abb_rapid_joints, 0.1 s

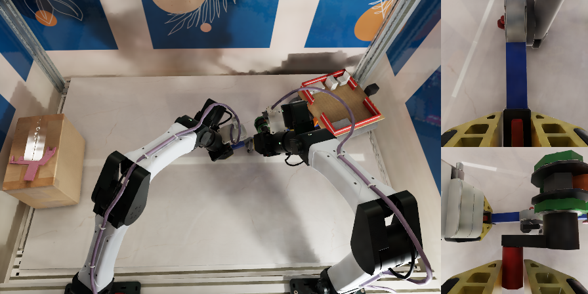R joints 15 97 70 -28 -19 7, 399 -139 126, 43 46 -78, 33 -88 -34, 14. L joints -34 133 106 -36 17 31, 424 -45 42, 18 -47 -86, -93 -36 0, 18. Camera -37 -10 905, 48 -1 -88, -2 -100 0
T_ROB_R: MoveAbsJ [15.0,97.4,69.8,-27.7,-18.9,6.8], vmax, fine, tool0;
T_ROB_R: g_MoveTo 14.3;
T_ROB_L: MoveAbsJ [-34.5,133.1,105.8,-36.4,16.9,31.5], vmax, fine, tool0;
T_ROB_L: g_MoveTo 17.8;

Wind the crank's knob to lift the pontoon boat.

T_ROB_R: MoveAbsJ [14.6,97.0,70.8,-28.8,-20.1,6.7], vmax, fine, tool0;
T_ROB_R: g_MoveTo 0.0;
T_ROB_L: g_MoveTo 6.4;
